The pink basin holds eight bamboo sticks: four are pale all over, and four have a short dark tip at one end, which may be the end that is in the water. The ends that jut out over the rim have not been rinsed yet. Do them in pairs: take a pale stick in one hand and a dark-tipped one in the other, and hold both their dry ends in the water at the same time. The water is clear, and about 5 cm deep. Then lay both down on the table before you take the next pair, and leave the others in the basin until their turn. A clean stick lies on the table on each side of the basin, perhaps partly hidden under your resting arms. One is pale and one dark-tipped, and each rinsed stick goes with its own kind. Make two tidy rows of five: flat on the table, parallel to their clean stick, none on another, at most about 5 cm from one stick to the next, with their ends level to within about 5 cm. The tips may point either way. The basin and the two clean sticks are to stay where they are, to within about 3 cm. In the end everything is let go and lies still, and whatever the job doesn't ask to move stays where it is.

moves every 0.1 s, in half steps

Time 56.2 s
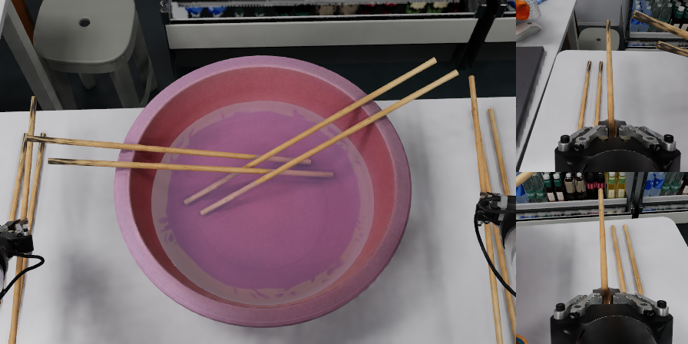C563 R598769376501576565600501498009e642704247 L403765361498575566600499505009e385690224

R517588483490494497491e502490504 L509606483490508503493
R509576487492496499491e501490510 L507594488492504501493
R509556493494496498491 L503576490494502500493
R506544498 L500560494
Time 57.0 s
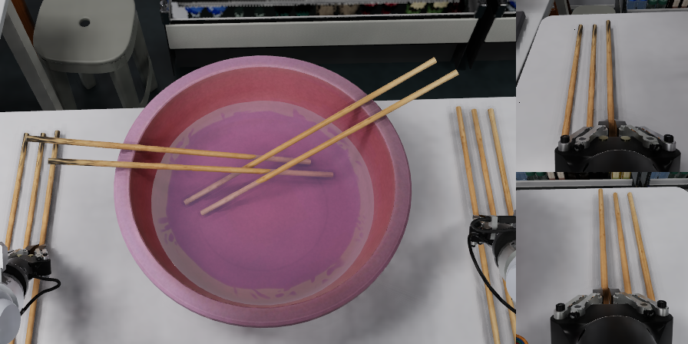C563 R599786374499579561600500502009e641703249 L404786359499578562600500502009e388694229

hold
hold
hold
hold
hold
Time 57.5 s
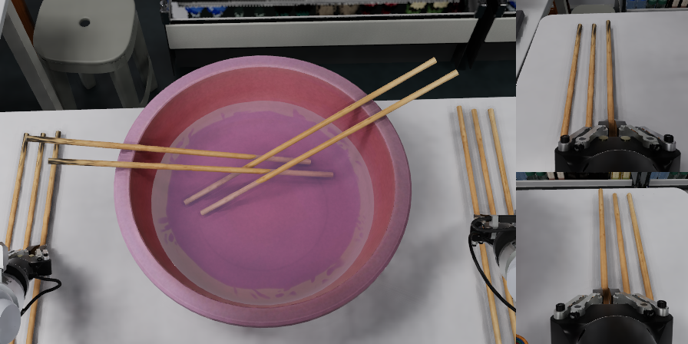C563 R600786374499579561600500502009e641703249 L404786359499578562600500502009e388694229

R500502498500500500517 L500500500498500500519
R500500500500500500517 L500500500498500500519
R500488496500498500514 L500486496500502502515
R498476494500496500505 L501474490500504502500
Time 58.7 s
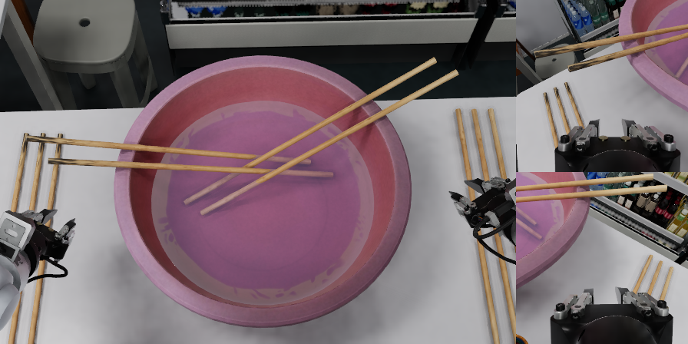C563 R583757375478575562580477555031e646685251 L423755361509576565588524459032e384682228

R444434520509452481500 L561434520506536522500
R440438520509450481500 L569440519507538521500
R438446522509450481500 L571452521507538521500
R438454522509452481500 L569462523507538521500
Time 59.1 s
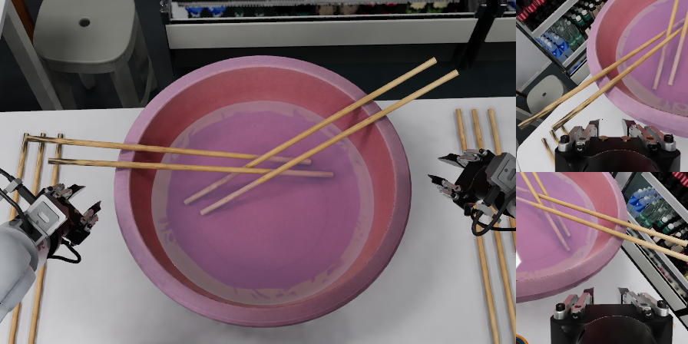C563 R570745379467576557550463578031e643679259 L437744365516574565568539439032e386678234

R432472521511452481500 L575480523507538521500e515474547
R430482521511452483500 L572492525506536522500e519474551
R429500519509452481500 L573510523504538524500
R428506523509452481500 L574516525506538522500
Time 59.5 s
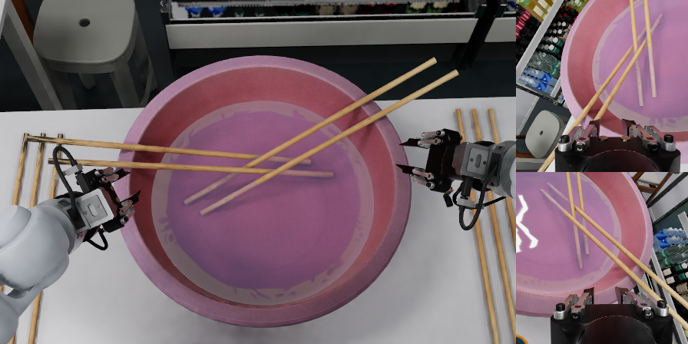C563 R555743382458577548513452587031e635676270 L453743370522574563541552425032e390675245

R424516521509452481500 L572526525506536522500
R426522523509452481500 L575532523506536522500
R426528521509452481500 L577534523506536522500
R426528523511452479500 L574536525506536522500
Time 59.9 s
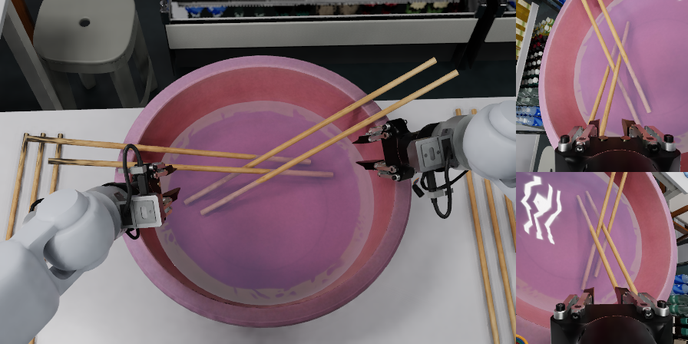C563 R538748385453580537474447581031e622674282 L469749375527575560510560421032e397674256

R437526520509458483500 L565532522507532521500
R445522518507464484500 L553530520505526516500
R467518516505476488500 L535522516503518512500
R475512512505484492500 L523514514503512510500
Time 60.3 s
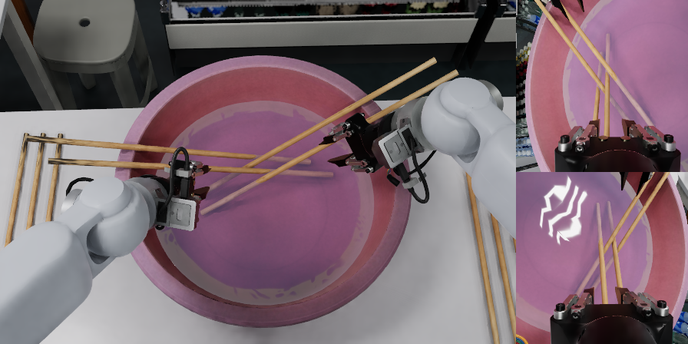C563 R528752388453583530451447569031e610674291 L480755378530576558490563423032e404674265

R491506507502494496500 L507504509502506506500
R496500504
L496498504e498508498
Le498508498
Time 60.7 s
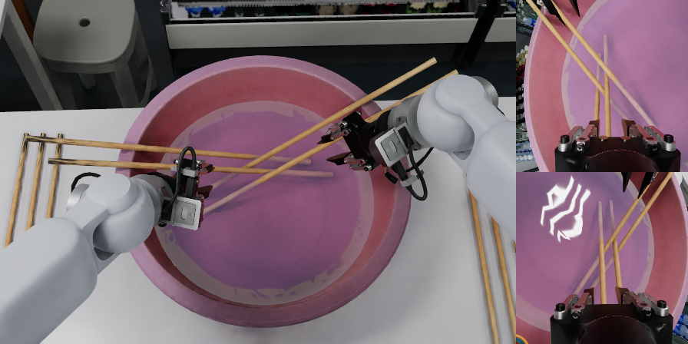C563 R527753389453583530449447568031e608674291 L481755379530577557487562423032e405675266

hold
L496500502
L496500502
hold
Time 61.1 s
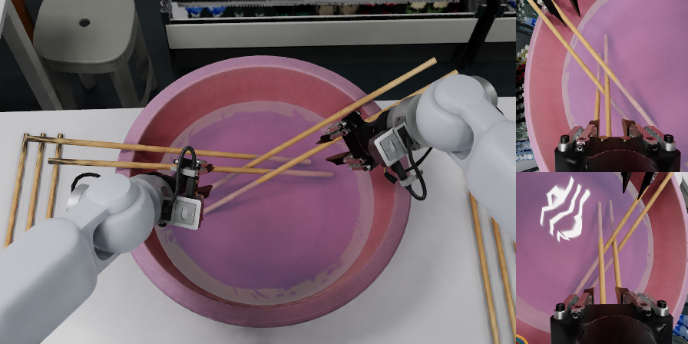C563 R527752389453583530449447568031e607674292 L481755379530576557487563423032e405675266

hold
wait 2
R495518508 L499516514
R489536517 L498532528
R489552521 L502542534
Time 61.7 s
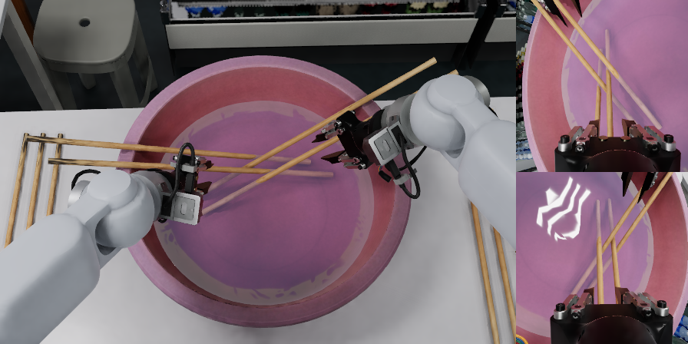C563 R525756391453583530449447568031e604676293 L480759383530576557487563423032e407677268

R492554524 L502544534
R496542522500500500495 L500536526500500500496
R497532516500500500495 L501526520
R501520510500502500470 L501514512500500500470
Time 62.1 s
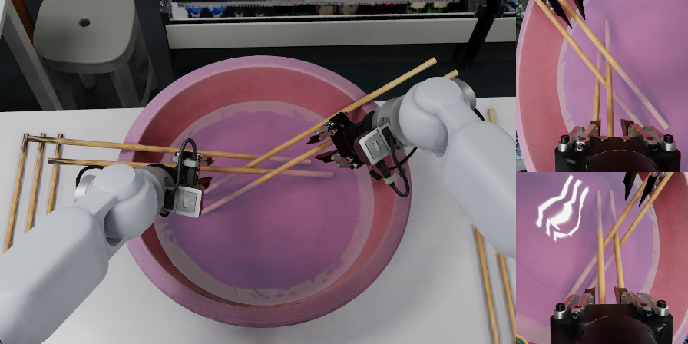C563 R523763395453583530449447568022e598680295 L480765388529576557488563423023e411680271

R502512502500500500472 L504506504500500500472
R502506500500500500484 L506502500500500500484
R500504500500500500492 L506504498500500500493
R500504500500500500492 L504504498500502500493
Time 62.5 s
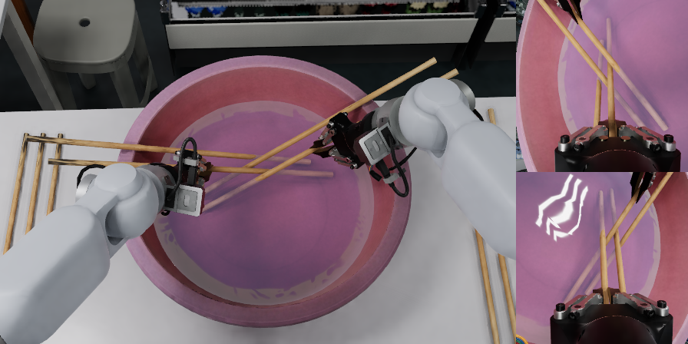C563 R523763395453583530449447568009e597680295 L480765388529576558488563423009e412680272

R500504498500500500492 L504504498500502500493
R500504498 L504504498
R500504498 L504502498
R502504498 L502502498
R502504498
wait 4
R507486482498506504492 L504484496498496494493
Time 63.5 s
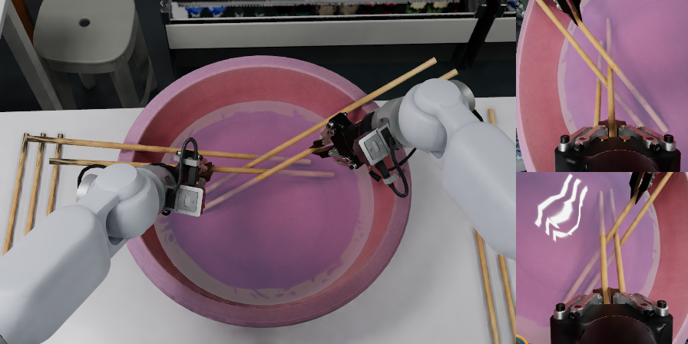C563 R523764395452583530450447568009e599680294 L481765388530576557488563423009e412680271

R512470467495514508492 L509466493499492488493
R515440453493524514492 L510428497502486478493
R508414444495532520492 L514398501502482472493
R492408463494540526492 L519376509504476466493
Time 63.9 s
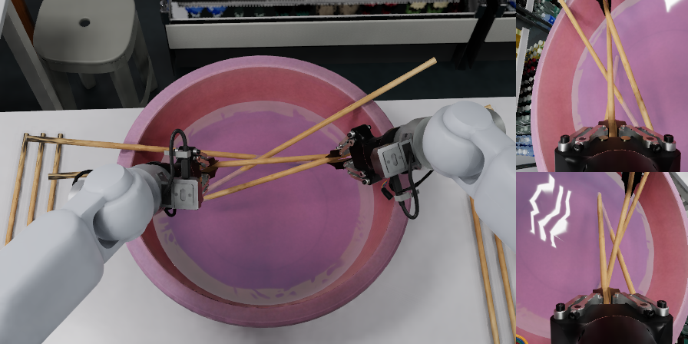C563 R529755386452580536473447581009e615678287 L484753386535572560507562422009e407680268

R481416483494544530492 L523368516505472460493
R469424514496544530492 L522382524505470460493
R468434534496546528492 L518396531505468462493
R459434549496546530492e483534507 L520416535504466464493e508534501
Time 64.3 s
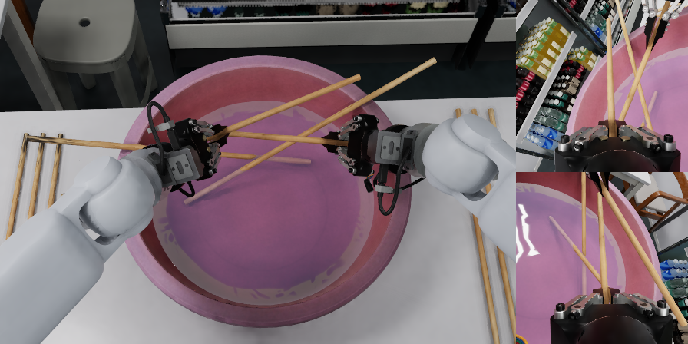C563 R525742390452572550513450585009e620680283 L488732391538560570540557428009e405682265

R452432555496546532492e471538514 L517426541504464466493e516540507
R452434563498546534492 L523438540502464464493
R453434567498546532492 L521442542504464464493
R457440567498546534492 L515454541506464464493
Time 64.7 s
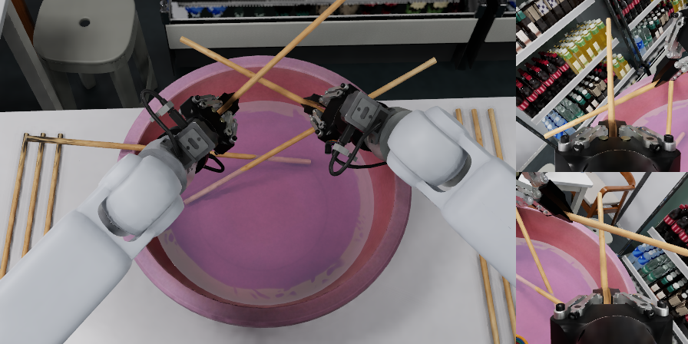C563 R517731402457564564552460575008e612689287 L492721399532550581570545445009e410691267

R459442569500546536492 L511462539507464462493e533538514
R472456564504544536492 L500480532509466462493e528538508
R478464561508542535492 L488492529510466465493
R491494541511538541492e470552496 L473526520513468463493
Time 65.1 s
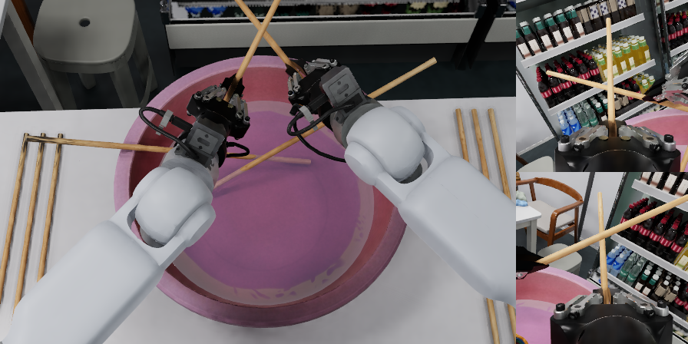C563 R511724415464550579582476552008e602697289 L492719405522536591591526467009e417702268

R502514528517534543492e487558483 L465544516517470463493
R523540514522528536492 L455564511512472469493
R522546500524520534492 L461564507512476473493
R524540494520514527492 L465550510509482479493
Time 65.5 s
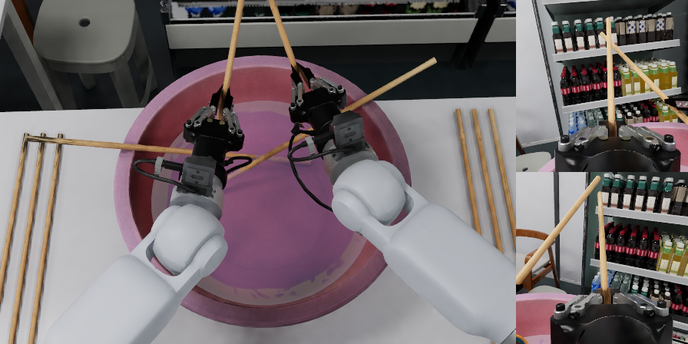C563 R515732417469528591594493534008e601710284 L487730406513522597599507485009e421715263

R522530494516512523492 L469548510507484482493
R520514499513510515492 L471526510507488488493
R512510501509506511492 L479522507503492492493
R506496504506504506492 L483504507502494496493
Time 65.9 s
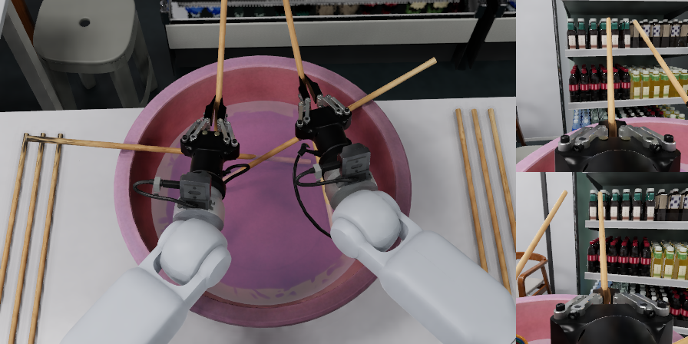C563 R518737416472517595596499528008e601717280 L484737407508518598600500492009e425720262

R502494504 L490496505
R500486504 L490492505
R500486504 L488492505
R500486506 L490492505
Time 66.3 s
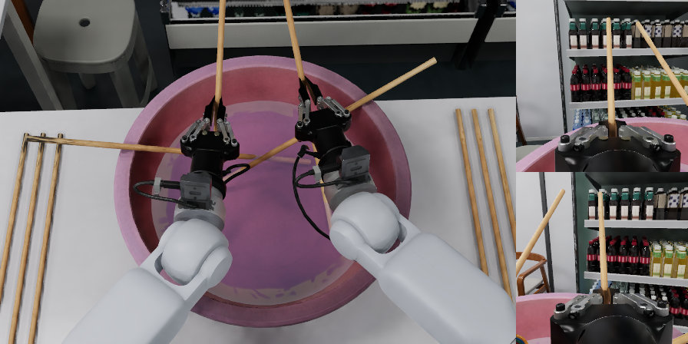C563 R518737416473517595596500528008e600717279 L483737407507518598600500492009e425720262

R502486506 L492494503
R502488504 L494494504
R502492502 L496496502
R500496502
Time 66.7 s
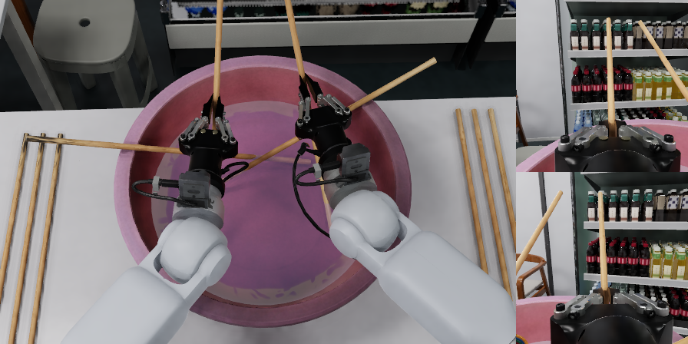C563 R518736417473516595596500527009e600717280 L483736408507518598600500493009e425720262

hold
hold
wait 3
R512490497494504502492 L482486497492496497493
R524482494486508503492 L466472494486490493493
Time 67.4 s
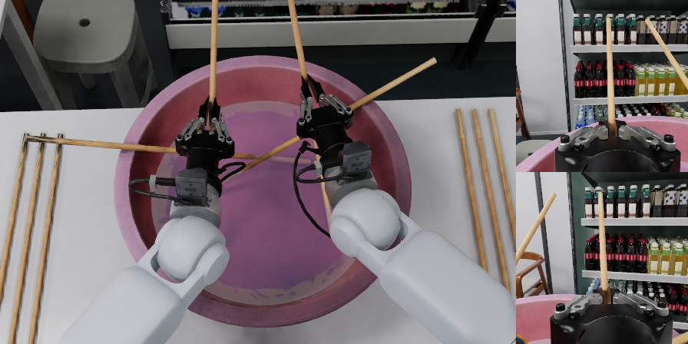C563 R519736416474519595597501526009e601717280 L481737407506521598600499494009e424720261

R541460489480516505492 L443442490481484489493
R553452486474520504492 L429434485475480486493
R560442478472522506492 L407422478473478486493
R572442477472524506492 L398424469471480486493
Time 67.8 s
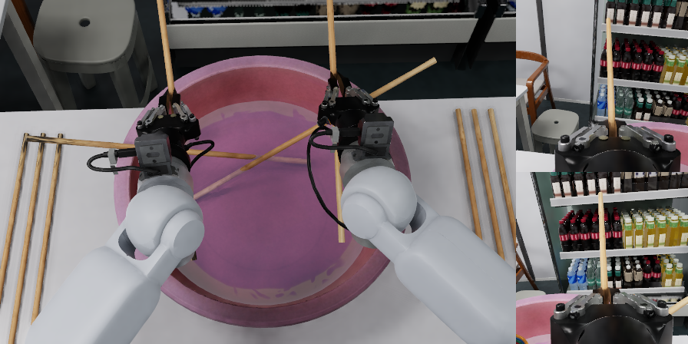C563 R532728412489540591599508508009e605713280 L463726403493542590599490512009e418714261

R572454473474520506492 L386442460477484490493
R576466469476518504492 L383460452480488493493
R583486464482514501492 L382490442482492495493
R583498462486512501492 L384498438488496497493e418454436
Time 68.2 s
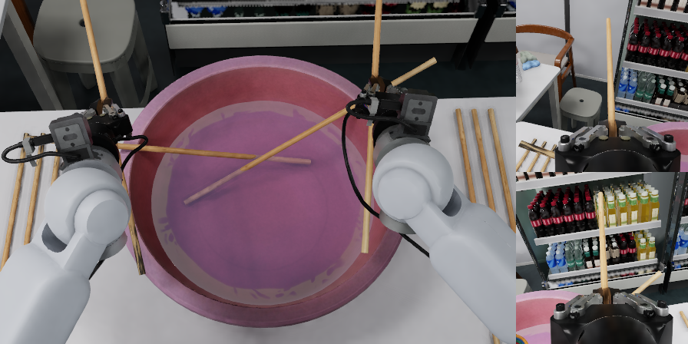C563 R549724406499555584599511494009e610710278 L438720392489555582597487522009e407708254

R589520454488510499492e570474467 L386518432488498501493e413444424
R588530450490506497492e581468459 L386522432488498503493
R594540446490504493492 L396534431488502501493
R586550442490502497492 L397544429488502501493
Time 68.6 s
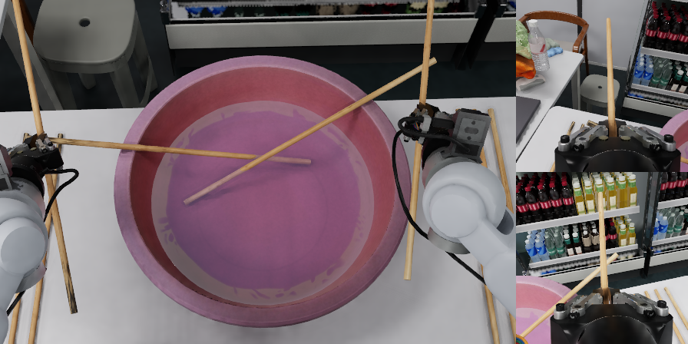C563 R567730396504561579599509489009e624706270 L415725378488562578597490523009e393699238

R586570438488498497492 L407562425486504503493e448442414
R586578438488498495492e573470431 L423574429486508503493e457438421
R572598439484494493492e562466438 L456602437482512505493
R558612440482490493492 L488620447482514505493
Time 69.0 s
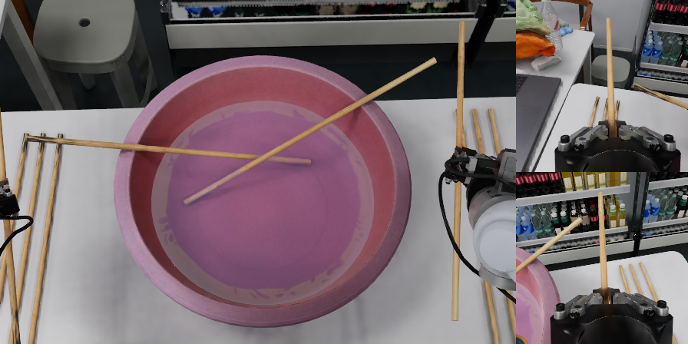C563 R583746384503568574599506491009e637702257 L402740366491569572598495517009e385691224

R546620445482488493492 L523636455482516503493
R539620453484490493492 L535636464482516503493
R529614462484492495492 L544628475484516503493
R524608466486492497492 L543622481486514503493e510518523
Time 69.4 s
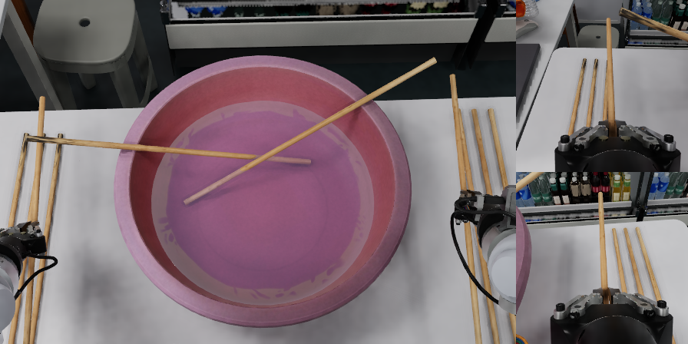C563 R589768376500575567600502498009e641701251 L408765360497576565600499507009e386694224

R520592477490494497492e502498496 L531606486490510501493e510514523
R517584481492496495492e500498504 L523592490492508501493
R509562491496496496492 L510570495496504500493
R502550494 L508562495496504500493
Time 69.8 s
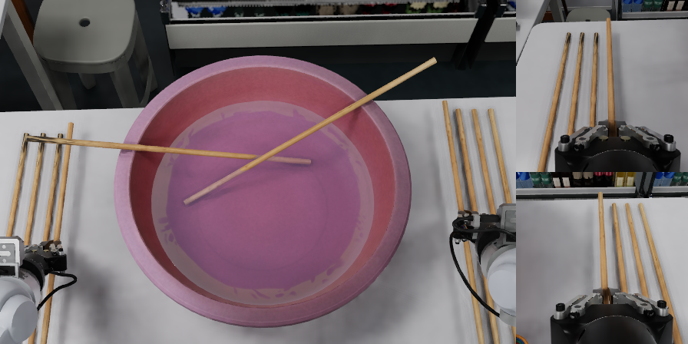C563 R591782374499577564600500501009e640702251 L412781359499578562600500502009e388697228

R500536496 L502542496
R500530494 L504528498
R500516496 L504514498e499492508
R500510494e502492504 L506510498e497490508
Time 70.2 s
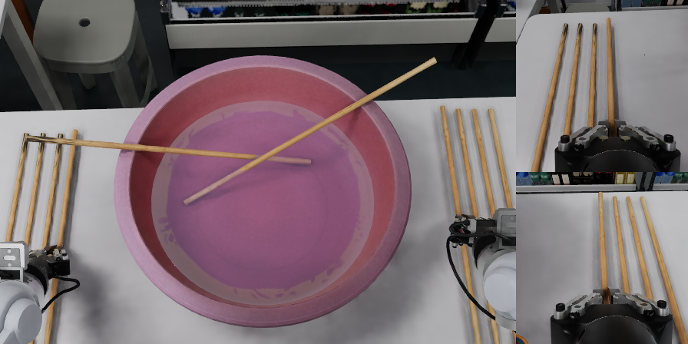C563 R591786374499577564600500501009e640703251 L412786359499579561600500501009e389698229

R500506496e502492504 L502504498
R502502498
R502502498
R502502498
R502502498
R502502498
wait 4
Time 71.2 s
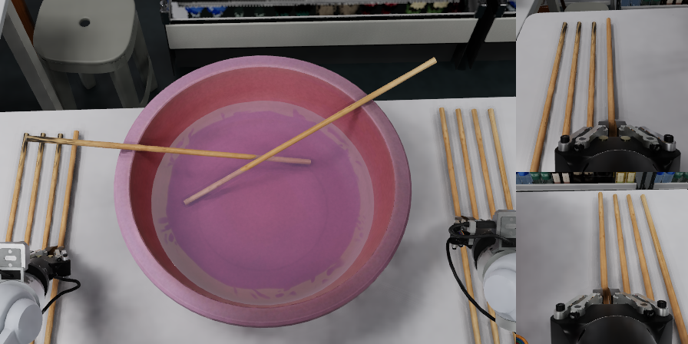C563 R591786373499577563600500502009e640702252 L412786358499579561600500501009e389697230

R500500500498500500518 L500500500500500500519
R500500500498500500518 L500498500500500500519
R500484498500498500514 L502488496500502500515
R499474492 L503476492
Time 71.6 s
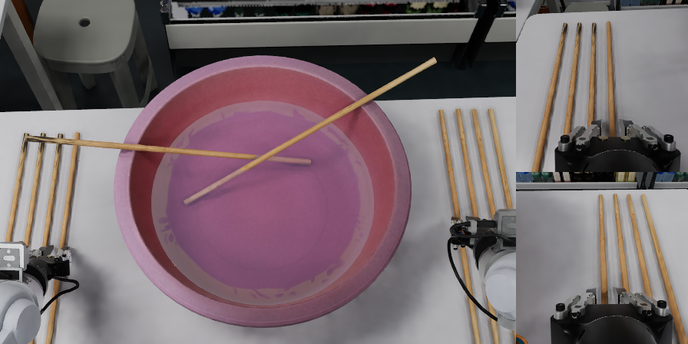C563 R592785372499578563600499502024e641701251 L412785358500579561600500501026e388696229

R492446493502486494500 L510454495502510504500
R482426499505476490500e520454495 L518436501503518510500e486460495
R471410508505466486507e518446503 L527422510503528514506e488456501
R461410511505458480507 L535418514503536516506
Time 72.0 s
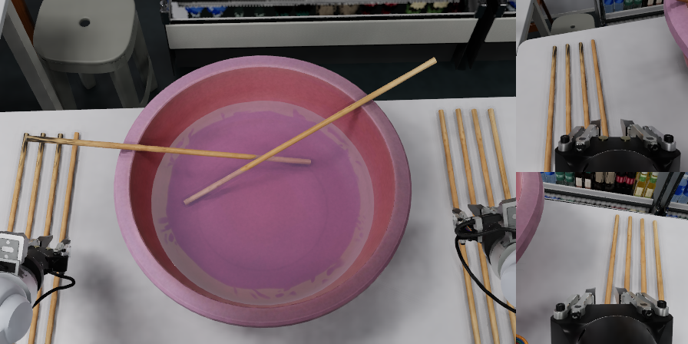C563 R588770373493577564597490522028e644693251 L416772358503578562599508485029e386689228

R457408517507454478505 L539418523505538516505
R453412519507452478500 L540420525505538518500
R452418523507452478500 L542426525503538520500
R452422523507452478500 L544428529505538518500
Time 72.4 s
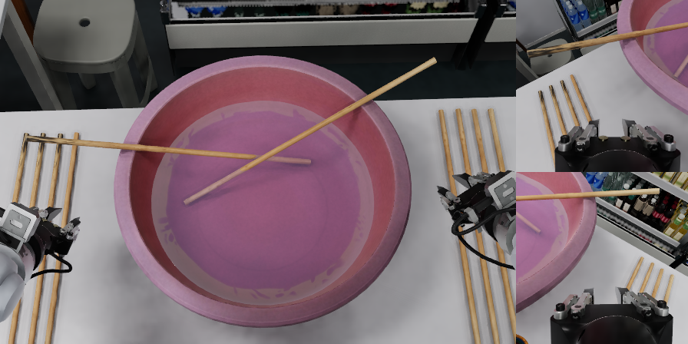C563 R578755376483575564583476550031e645684254 L423758362509578562590520462032e386685230

R454434525508454476500 L548434531505540518500e506458534
R448444527508454476500 L544440529503538520500e507454541
R438460526505452478500 L548448531505538520500
R436472528507454478500e466452554 L554456532505538520500
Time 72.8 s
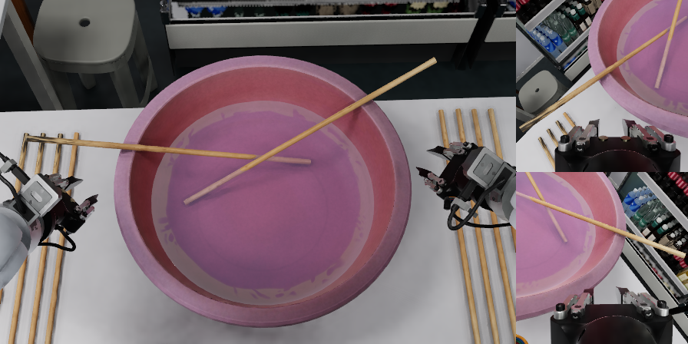C563 R565743381471575559551459576031e640674263 L434745369517578560569534436032e388677239

R430488527508454476500e458454559 L558474532503538520500
R430500525508454474500 L562482534505538520500
R426510527508454476500 L564500532505538520500
R424516527508454476500 L566508533503538520500
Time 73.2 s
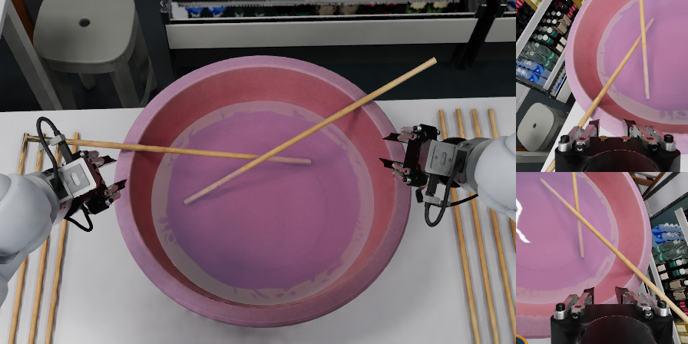C563 R551743385465577553518450585031e632668274 L445742374521579557546544423032e392674248

R422522527508454476500 L568518533502536522500e540478565
R420522529508454476500 L568520535504536522500
R420526529508454474500 L568528531502538522500
R420524531510456477500 L566528533502536522500
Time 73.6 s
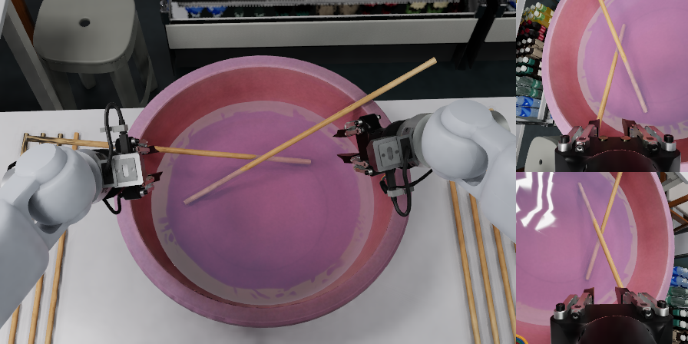C563 R530749390461581543473445579031e614665288 L461747382525582552512551415032e401670262

R432522527507462480500 L558524530503532518500
R444520524505468482500 L552522526503528516500
R463518519505478486500e444516524 L533518520503518512500
R473514514503486490500e461516515 L527512514501514508500
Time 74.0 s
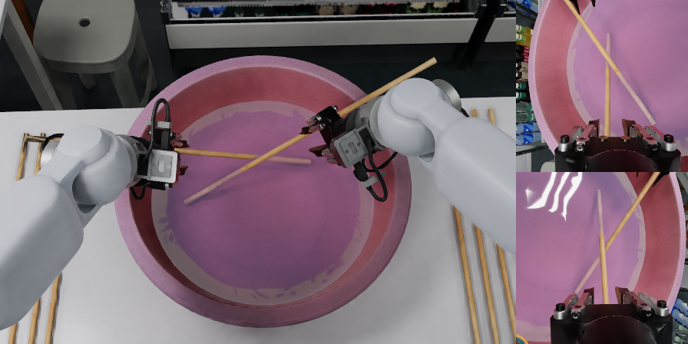C563 R520753394462584538450447568031e600666295 L471751386525583549491553415032e409669271

R485506507500494498500 L512506507500506504500
R492498505 L504502502
R502498504
hold
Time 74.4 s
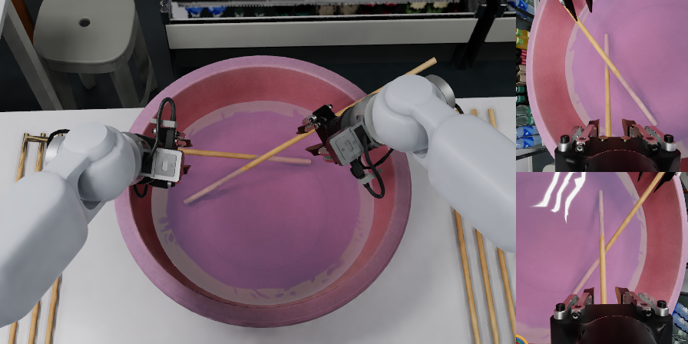C563 R519753394462584538448447567031e597668296 L472751387525584549490552416032e411670272

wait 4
R495518512 L501518512
R491536521 L498536524
R488548523 L496548530
R492548526 L492550530
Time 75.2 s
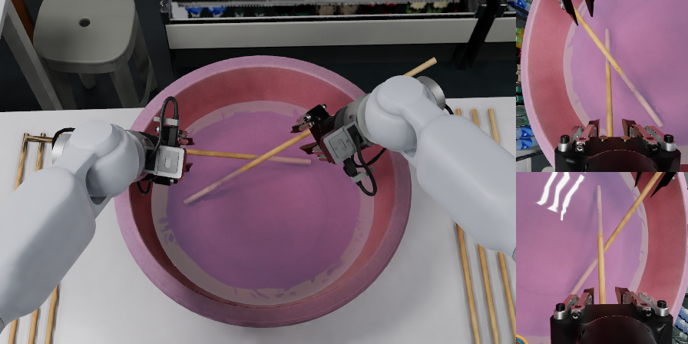C563 R516760398461584538449446567031e592672298 L472758391526583549489553416032e415673275

R496538522500500498496 L494538524502500502495
R497530518 L493530518500500502495
R499516512500500498469 L497518510500500500469
R502508504500500498471 L498510504500500500472
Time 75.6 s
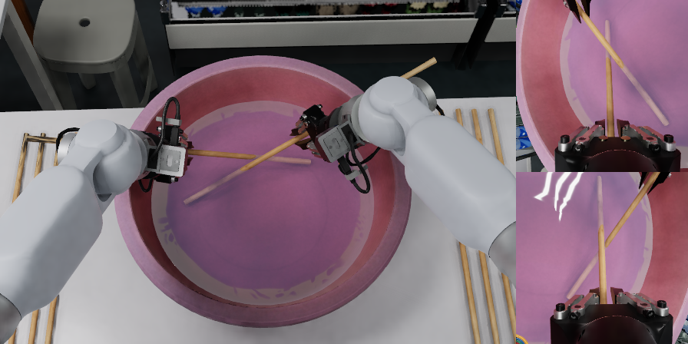C563 R516764401461584538449446567013e587675299 L471762394525583549489553416013e418675277

R502502500500500500483 L500504500500500500484
R500502498500500500492 L500504500500500500493
R500502498500500500492 L500504498500500500493
R500502498500500500491 L500504498500500500493
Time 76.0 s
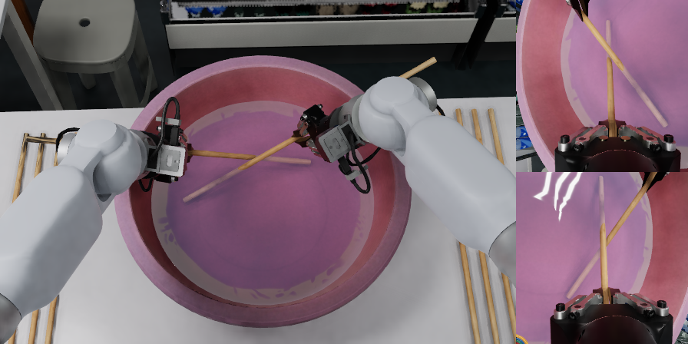C563 R516764401461584538449446567009e587675299 L471762395525583549489553416008e418676277

L500504498
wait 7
R504488498498508504491 L498486502500492494493
R506472496495516510491 L496468506503486488493
R510448495495524518492 L497434516508476476493
